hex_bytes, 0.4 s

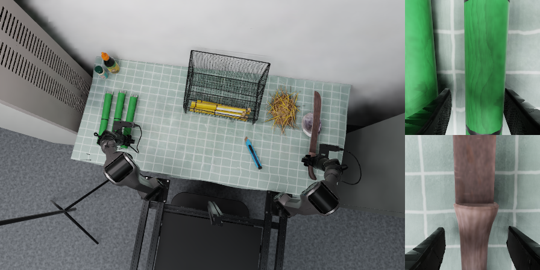R 533 1284 120, 1 98 22, 99 2 -15, 59. L -391 1290 223, 2 99 16, 99 0 -15, 49. Camera 1308, 0 98 19, 100 0 0

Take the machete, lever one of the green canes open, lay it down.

7FB7FE7FC7F58127FAFE17F88007FF7F87FB802FFF
